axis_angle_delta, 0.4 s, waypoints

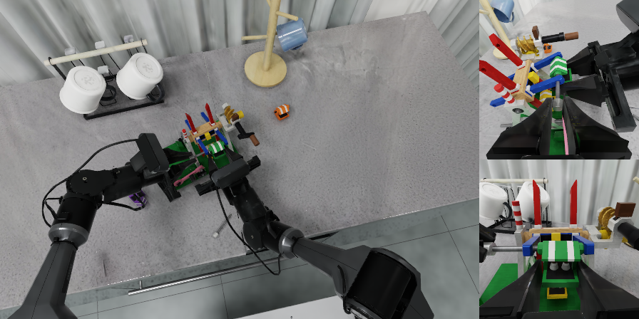R 456 -4 93, 95 30 -12, 30 -95 1, 34. L 434 62 128, 32 -81 -49, -95 -28 -17, 10. Camera 141 -2 759, 39 -7 -92, -20 -98 -1

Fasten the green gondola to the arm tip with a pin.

right position: 0.0 0.2 0.1; rotation: 0.07 0.11 0.99 0.3; gripper: 3.2
left position: 0.4 -1.4 0.0; rotation: -0.33 0.57 -0.75 0.8; gripper: 0.0
